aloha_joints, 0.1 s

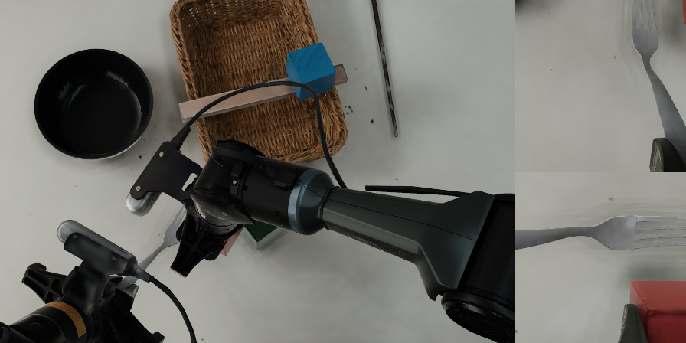R joints 54 119 -85 -4 51 4, 270 41 98, 11 13 -99, 77 -64 0, 49. L joints -38 69 -21 1 15 -1, 196 156 123, 39 -31 -86, -62 -78 0, 16. Camera 38 20 913, 33 -5 -94, -15 -99 0
[-0.657, 1.207, -0.363, 0.019, 0.264, -0.022, 0.16, 0.945, 2.069, -1.490, -0.074, 0.894, 0.072, 0.48]

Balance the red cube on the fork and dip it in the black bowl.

[-0.660, 1.193, -0.365, 0.010, 0.281, -0.006, 0.00, 0.953, 2.062, -1.510, -0.062, 0.909, 0.060, 0.38]
